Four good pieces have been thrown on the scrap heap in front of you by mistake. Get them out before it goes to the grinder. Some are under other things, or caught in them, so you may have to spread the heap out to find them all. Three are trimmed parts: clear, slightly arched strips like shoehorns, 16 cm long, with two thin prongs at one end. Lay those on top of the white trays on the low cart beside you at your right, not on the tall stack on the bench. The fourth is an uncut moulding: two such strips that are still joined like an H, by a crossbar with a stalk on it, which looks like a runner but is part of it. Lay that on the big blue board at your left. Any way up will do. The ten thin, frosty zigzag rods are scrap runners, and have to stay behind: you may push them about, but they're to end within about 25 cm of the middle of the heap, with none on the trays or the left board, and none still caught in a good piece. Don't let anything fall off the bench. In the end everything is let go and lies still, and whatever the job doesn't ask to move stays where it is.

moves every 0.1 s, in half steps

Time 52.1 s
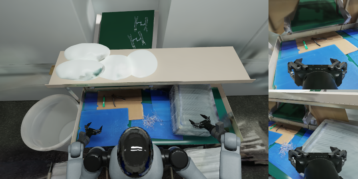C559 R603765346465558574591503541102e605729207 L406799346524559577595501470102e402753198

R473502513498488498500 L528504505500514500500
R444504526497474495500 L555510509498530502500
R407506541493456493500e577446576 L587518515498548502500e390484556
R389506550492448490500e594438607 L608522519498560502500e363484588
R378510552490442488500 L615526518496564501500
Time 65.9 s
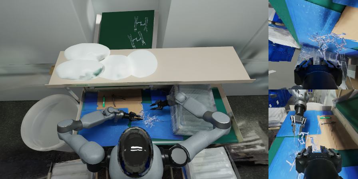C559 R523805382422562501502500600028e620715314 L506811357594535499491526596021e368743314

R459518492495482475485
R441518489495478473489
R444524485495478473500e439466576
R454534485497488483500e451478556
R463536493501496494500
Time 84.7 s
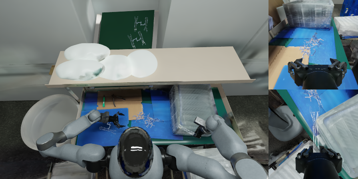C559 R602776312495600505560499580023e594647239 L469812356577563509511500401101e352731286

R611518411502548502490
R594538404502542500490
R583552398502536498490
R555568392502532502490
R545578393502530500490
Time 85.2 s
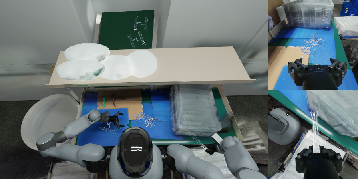C559 R620787289495600508581499559023e590648231 L469812356577563509511500401101e352731286

R535584393502528502490
R531584392502528502490e529522499
R535584393500528500490e536526503
R534586388498528502490
R533584392500526502490
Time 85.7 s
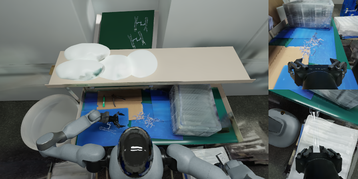C559 R629811259495599510593501536023e599657229 L469812356577563509511500401101e352731286

R535582393500526500490
R529578420500520498490
R522572447500514498490e547550509
R510574478500508500490e553552520
R507576487
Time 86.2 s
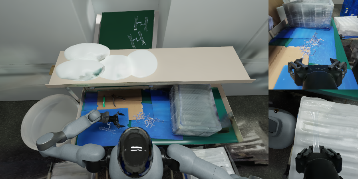C559 R633830245496599510597501524023e610669229 L469812356577563509511500401101e352731286

R506560499
R507540497
R509520498
R506506499
R508500501
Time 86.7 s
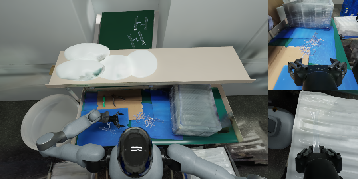C559 R633837244496599510597502524023e615676231 L469812356577563509511500401101e352731286

R508500501
R506500501
R506500501
R506500501
hold
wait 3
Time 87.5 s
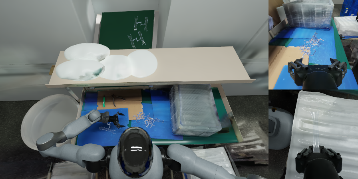C559 R634837245497599510597501523023e615676231 L469812356577563509511500401101e352731286

R500500500500500500522
R500500500500500500522
R500500500500500500518
R500500500500500500506
hold
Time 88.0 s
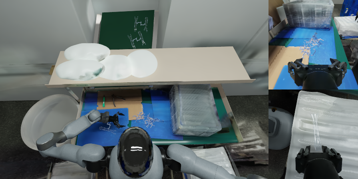C559 R634837245497599510597501523043e614675230 L469812356577563509511500401101e352731286

hold
hold
R501468496
R501434494
R490412520504494499492
R479408555511488498492
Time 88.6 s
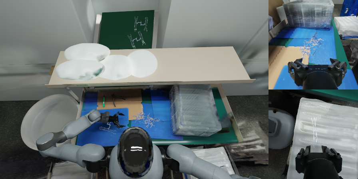C559 R634824247498599513597499525040e606666229 L469812356577563509511500401101e352731286

R467406585515484499494e442426507
R465404599517484497500e439428513
R459404606517482497500
R460404604517482497500
R461404607517482497500
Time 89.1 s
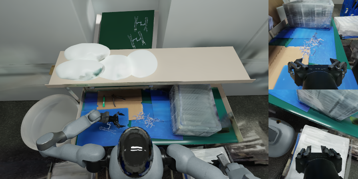C559 R627802270499597526593491537036e592651229 L469812356577563509511500401101e352731286

R462406605517482495500
R457408606517480495500e436460506
R453410605517480497500e441464509
R437426604513474496500
R423438603511470496500
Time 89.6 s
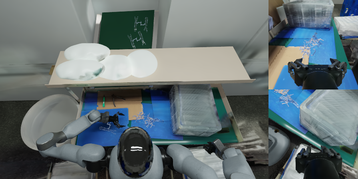C559 R615777301497591542583479552036e577642229 L469812356577563509511500401101e352731286

R402458599504462499500
R392472596500454500500
R383486592498452502500
R380494587498454500500
R374498584498454500500
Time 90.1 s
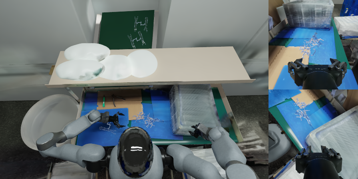C559 R589771325482590539558477578036e582641237 L469812356577563509511500401101e352731286

R376498584500454502500
R380500587500452500500
R384504588500452500500
R394532586493460495500
R405560582486466487500
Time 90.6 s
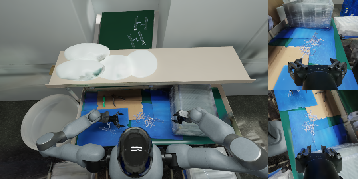C559 R561775348473592527524479595036e597645265 L469812356577563509511500401101e352731286

R424596565476478477500
R447620555470492468500
R460636541466496465500e425552744
R467640536468496467500e400574723
R477640522481498482500
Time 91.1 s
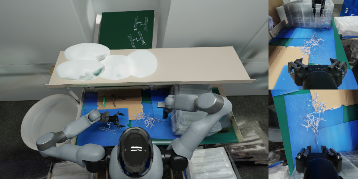C559 R550806361497600502516498599036e586656320 L469812356577563509511500401101e352731286

R489638514493498493500
R499608496
R497578495
R498538500e483524525
R499512496e486504512
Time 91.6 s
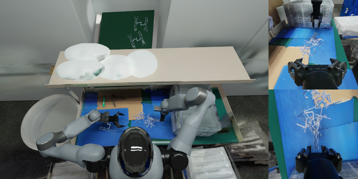C559 R549826361499600500516501599036e581671336 L469812356577563509511500401101e352731286

hold
hold
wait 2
R500524498
R500546500
R499552496
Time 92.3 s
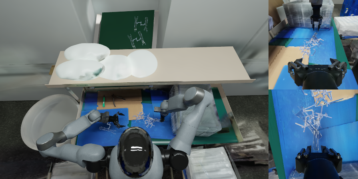C559 R549830362499600500516500599036e580674339 L469812356577563509511500401101e352731286

R498546500
R498536500
R498528500
R498516502500498500464e488510510
R498506502500498500464e489502506
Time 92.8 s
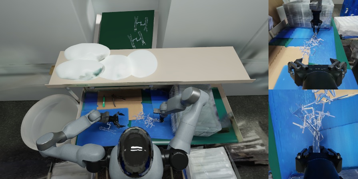C559 R549838361499600500515500599024e579680342 L469812356577563509511500401101e352731286

R502500500500500500476
R502500500500500500478
R500500500500500500478
R500500500500500500478
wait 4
R520484504
R537466509
R528434501
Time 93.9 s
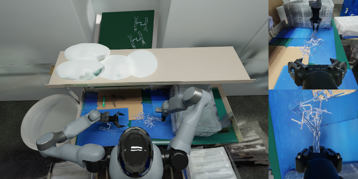C559 R553835363499600500515500599023e580678341 L469812356577563509511500401101e352731286

R512410492
R499412484
R498426477
R497460481
R498488489
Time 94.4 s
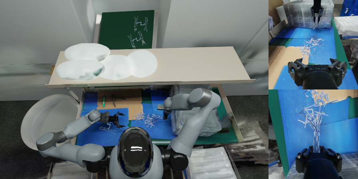C559 R554817361499600501515499599023e582663330 L469812356577563509511500401101e352731286

R500500490
R500500492
R499500494
R499500494
R499500496
hold
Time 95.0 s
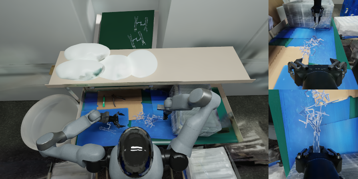C559 R554817360499600500515500599023e582663330 L469812356577563509511500401101e352731286

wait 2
R498468489500506500490
R494436478498512498490
R489396471498518498490
R486372467498522498490
R497366461501526496490e470402382
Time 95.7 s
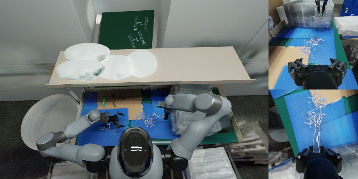C559 R552795353501600497532503595023e582648312 L469812356577563509511500401101e352731286

R509370453501528496490e457408372
R553398437497528493490
R583426426499530494490
R605464418499532496490e494470391
R611488419498528498490e484478415
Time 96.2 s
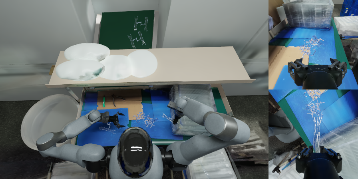C559 R570776335503600494555503583023e578634282 L469812356577563509511500401101e352731286

R622496417495528495490
R620498417497528495490
R615500420499528496490
R613500418496528497490e488494467
R614506416496530497490e493496482
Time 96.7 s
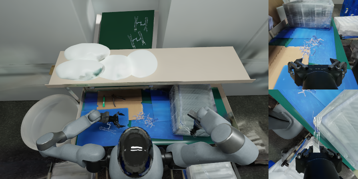C559 R596776316504599490571504570023e578632269 L469812356577563509511500401101e352731286

R622508415497530493490
R609526411497528495490
R597542407499526496490
R583562404499522496490
R572574402498518498490
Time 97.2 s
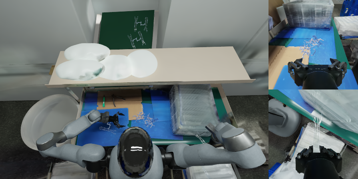C559 R623787290505599487586502550023e587637266 L469812356577563509511500401101e352731286

R562582400496518497490
R562584398497520495490
R560584399498518498490
R562584398496518497490
R564584400497518495490
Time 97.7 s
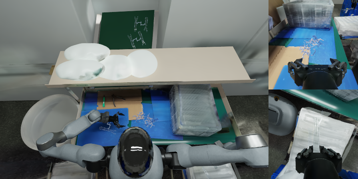C559 R638809265504599484593502536023e606651266 L469812356577563509511500401101e352731286

R562582400497516495490
R549576424499512496490
R538570448499508496490
R523572476
R516576491
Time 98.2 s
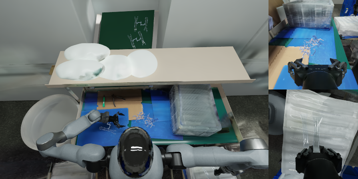C559 R645826251504598482596501528023e619666266 L469812356577563509511500401101e352731286

R508560500
R508540500
R510518500e510518512
R510506500e504506511
R512500500
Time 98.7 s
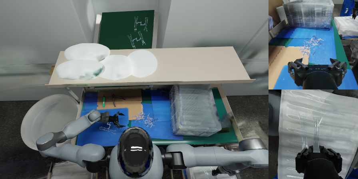C559 R645835250504598482596501528023e624674267 L469812356577563509511500401101e352731286

R510498502
R509498504
R507498503
R508498501
R506498499
R504498501
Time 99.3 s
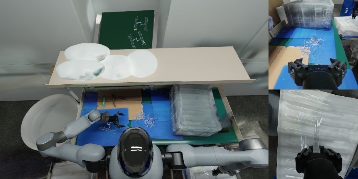C559 R646835251505598483596500528023e624674267 L469812356577563509511500401101e352731286

hold
hold
hold
hold
R500500500500500500522
R500500500500500500522
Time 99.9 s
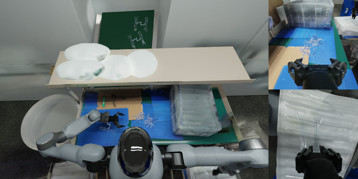C559 R646835251505598483596500528032e623674267 L469812356577563509511500401101e352731286

R500500500500500500518
R500500500500500500506
hold
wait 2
R497468506
R495434513
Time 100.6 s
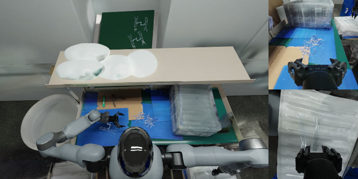C559 R647831251505598483596500528044e621670267 L469812356577563509511500401101e352731286

R478412541510496502493
R459406564520490504493
R443402583528486503495
R438404592532484504500e414410494
R434404591532484504500e410420489
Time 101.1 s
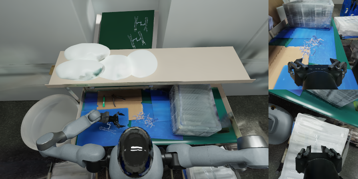C559 R638809268505600503593494537038e605650265 L469812356577563509511500401101e352731286

R436404588530482504500
R438404592532482504500
R439404594532484504500
R433410595534484502500
R424418598536482503500
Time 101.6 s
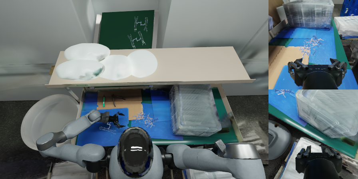C559 R622782295500594535586482548038e580634256 L469812356577563509511500401101e352731286

R408436597524470503500
R400448597512458500500e449484490
R388468597506452501500
R385482592502450498500
R377492589500448498500
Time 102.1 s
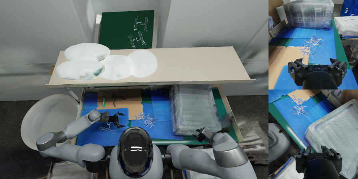C559 R596772319486590541562476575038e570631254 L469812356577563509511500401101e352731286

R378494587500448498500e520504512
R379496589502448498500e535508517
R375494590502446498500
R380506587500446498500
R385516590500446498500
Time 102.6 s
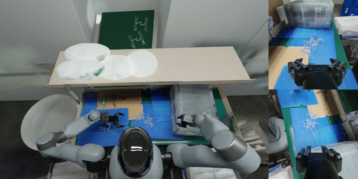C559 R566772342471590532521473594038e577633267 L469812356577563509511500401101e352731286

R398544588493442495500e560532644
R411568583483436491500e545548682
R425594573476438489500
R438612570474440487500
R451626556474444487500
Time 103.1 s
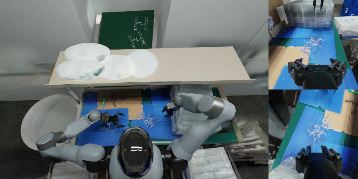C559 R547793360472596499466491594038e580647312 L469812356577563509511500401101e352731286

R458632549476448487500e463620670
R470636527487470493500e491620622
R477634516498494500500
R489606496
R493576495e510564534
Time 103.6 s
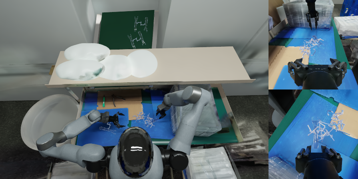C559 R541822365477596487450500586038e575670338 L469812356577563509511500401101e352731286

R498536500e516536513
R498510502
R499498504
R502500502
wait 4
R500522502
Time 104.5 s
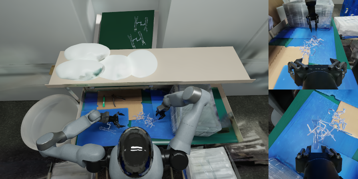C559 R540827365477596487450500586038e577675340 L469812356577563509511500401101e352731286

R498544502
R493552495
R489546494
R489534494e508534512
R493526497e511528506
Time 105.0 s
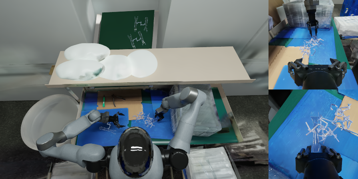C559 R539838364477597487450499586038e577683344 L469812356577563509511500401101e352731286

R494512497498502502463
R499504496498500500463
R500500498498500500475
R501500496498500500478
R501500496498500500478
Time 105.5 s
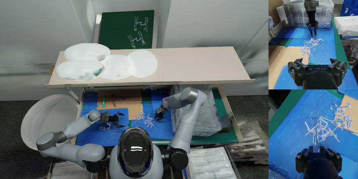C559 R539839364477596487450500587023e578685345 L469812356577563509511500401101e352731286

R499500496498500500478
hold
hold
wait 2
R503478493
R509456483
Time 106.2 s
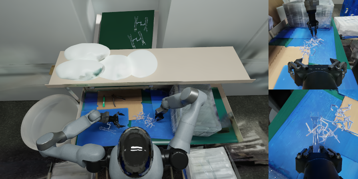C559 R538838364477596486450500587024e578684344 L469812356577563509511500401101e352731286

R510430488
R510414492
R508420500e531444453
R511436498e533458457
R507466497
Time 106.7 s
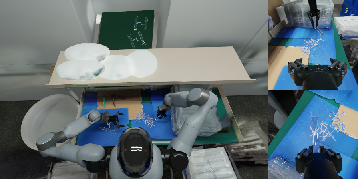C559 R541819362477596486450501587024e584671334 L469812356577563509511500401101e352731286

R500488500
R501500496
hold
hold
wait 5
R504466489500510500490
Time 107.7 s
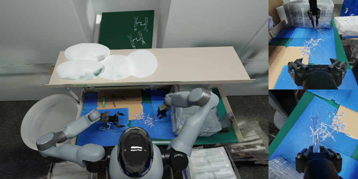C559 R542817361477596487451501587024e585668331 L469812356577563509511500401101e352731286

R508434479500520500490
R512396468500530498490
R516374458500536498490
R523366452500540498490e563432349
R531370447500542498490e566450333
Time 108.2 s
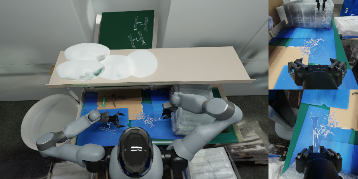C559 R546793353477597492477502597024e594653309 L469812356577563509511500401101e352731286

R551394436502546502490
R577418429502550500490
R599454419500548500490
R611480421500544498490
R617496419498546498490e494506360
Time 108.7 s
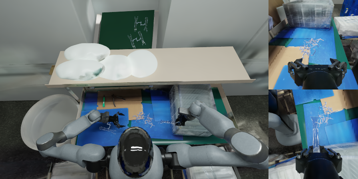C559 R567776335476597503518502598024e603647265 L469812356577563509511500401101e352731286

R619498419498544498490e477500375
R619498421500544500490
R621496421500546498490
R627498422499546496490
R627502420498546498490
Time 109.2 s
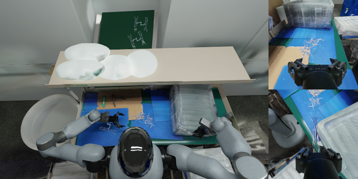C559 R600776313480597511557503582024e593646241 L469812356577563509511500401101e352731286

R624514418500544498490
R620526413499542496490
R611544411499538496490
R603556410501532496490
R593568408500528498490
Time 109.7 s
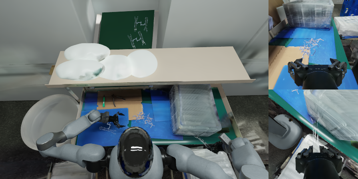C559 R627786290486598516580502560024e594649235 L469812356577563509511500401101e352731286

R589574409498528498490
R589578409498528498490
R589578407500526498490
R589578405498526498490e553548510
R592578403499528496490e556554515
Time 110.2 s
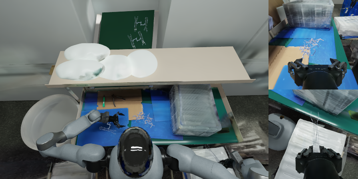C559 R647806268490598519592502540024e606661235 L469812356577563509511500401101e352731286

R589576405499526496490
R587574405496526497490
R570570430496520497490
R552564451499512496490
R529570477501506496490
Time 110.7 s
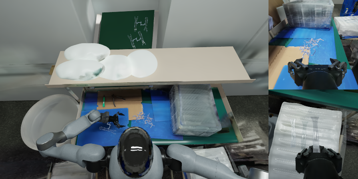C559 R662825250494598519597501525024e618676237 L469812356577563509511500401101e352731286

R517576487
R508560500e531546530
R509542498e523530529
R509518494
R507504493
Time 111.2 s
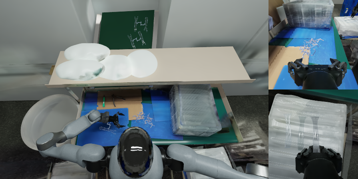C559 R663836250494598519597502524024e624685242 L469812356577563509511500401101e352731286

R511498498
R509498498
R508498500
R508498500
R506498499
R504498499
hold
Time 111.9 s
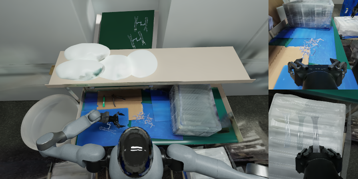C559 R663836250495598519597501524024e624685242 L469812356577563509511500401101e352731286

hold
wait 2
R502500500500500500522
R500500500500500500522
R500502500500500500519
R498502500500500500506
